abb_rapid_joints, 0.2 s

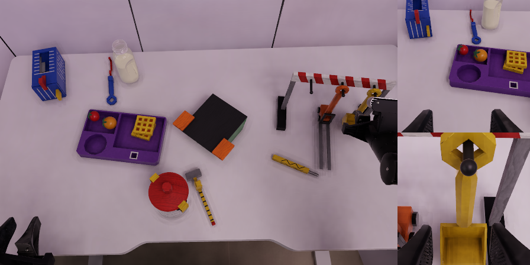R joints -13 93 -31 -5 -23 0, 382 -376 124, 81 -12 -58, -15 -99 0, 35. L joints -1 2 -32 3 62 -4, 111 315 276, 88 1 -48, 1 -100 0, 35. Camera -6 7 850, 44 2 -90, -1 -100 -3
T_ROB_R: MoveAbsJ [-13.2,93.2,-30.6,-5.2,-22.9,-0.1], vmax, fine, tool0;
T_ROB_R: g_MoveTo 35.2;
T_ROB_L: MoveAbsJ [-1.4,1.5,-31.8,3.2,62.0,-4.0], vmax, fine, tool0;
T_ROB_L: g_MoveTo 35.1;

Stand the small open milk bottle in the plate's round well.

T_ROB_R: MoveAbsJ [-13.2,92.5,-30.3,-5.1,-22.1,-0.4], vmax, fine, tool0;
T_ROB_R: g_MoveTo 36.0;
T_ROB_L: MoveAbsJ [-1.7,2.3,-31.7,3.3,61.5,-4.1], vmax, fine, tool0;
T_ROB_L: g_MoveTo 36.3;
